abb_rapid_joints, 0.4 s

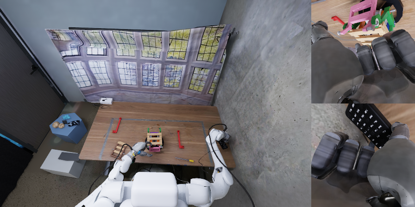R joints -40 -52 -16 -88 -62 -54 64, 487 -627 94, -26 -9 -96, -29 96 -1, 50, tips -58 -139 234, -55 -200 234, -23 -147 130, -4 -151 127, 16 -156 123. L joints 93 46 6 -157 30 30 -18, 331 42 202, 2 -53 -85, 100 9 -3, 75, tips -78 124 224, -79 213 224, -30 149 127, -9 149 125, 11 154 120. Camera -87 5 1293, 65 0 -76, 2 -100 1
T_ROB_R: MoveAbsJ [-40.1,-52.5,-16.3,-87.6,-62.2,-53.7,64.3], vmax, fine, tool0;
T_ROB_R: g_MoveTo 50.0;
T_ROB_R: Set_thumb [-58.1,-139.3,233.8];
T_ROB_R: Set_index [-54.8,-200.4,234.1];
T_ROB_R: Set_middle [-22.7,-147.1,130.1];
T_ROB_R: Set_ring [-4.3,-151.2,127.4];
T_ROB_R: Set_little [15.7,-155.9,123.4];
T_ROB_L: MoveAbsJ [93.0,46.3,5.9,-156.7,30.1,30.0,-18.1], vmax, fine, tool0;
T_ROB_L: g_MoveTo 75.0;
T_ROB_L: Set_thumb [-77.8,123.8,224.1];
T_ROB_L: Set_index [-78.5,213.2,223.6];
T_ROB_L: Set_middle [-30.1,148.9,127.2];
T_ROB_L: Set_ring [-9.2,149.2,124.9];
T_ROB_L: Set_little [10.5,154.3,120.2];

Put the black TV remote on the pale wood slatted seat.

T_ROB_R: MoveAbsJ [-37.1,-58.9,-15.8,-90.5,-53.9,-39.7,59.6], vmax, fine, tool0;
T_ROB_R: g_MoveTo 3.2;
T_ROB_R: Set_thumb [-58.5,-138.6,233.8];
T_ROB_R: Set_index [-54.9,-200.6,234.1];
T_ROB_R: Set_ring [-4.2,-151.2,127.5];
T_ROB_L: MoveAbsJ [93.7,39.9,-16.4,-147.7,6.7,18.0,-28.8], vmax, fine, tool0;
T_ROB_L: g_MoveTo 77.6;
T_ROB_L: Set_thumb [-77.8,124.1,224.1];
T_ROB_L: Set_index [-78.3,212.6,223.7];
